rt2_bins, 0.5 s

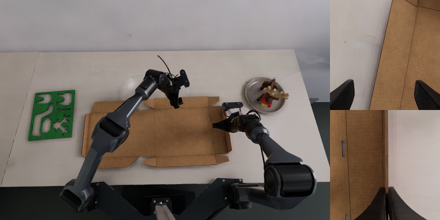R 283 -299 57, 25 2 -97, 2 -100 -1, 2. L 429 -85 73, 8 -44 -89, -98 -21 1, 69. Camera 7 -11 956, 37 -1 -93, -2 -100 0

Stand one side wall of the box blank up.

0 128 128 128 128 128 128 255 121 115 124 119 122 117 65
